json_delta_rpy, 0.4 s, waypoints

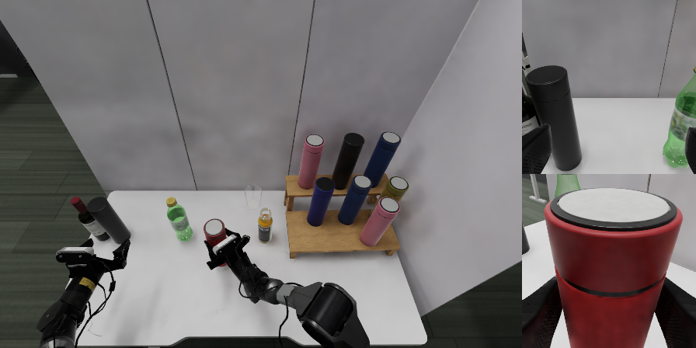R 370 79 177, 74 64 -18, 65 -76 0, 64. L 306 371 256, 95 2 -30, 2 -100 -1, 97. Camera -48 -63 962, 66 0 -75, 1 -100 1

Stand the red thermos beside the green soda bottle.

{"right": {"position": {"x": 49.0, "y": 43.1, "z": -2.7}, "rotation": {"roll": -0.2, "pitch": -0.2, "yaw": 0.1}, "grip": 0.53}, "left": {"grip": 1.00}}
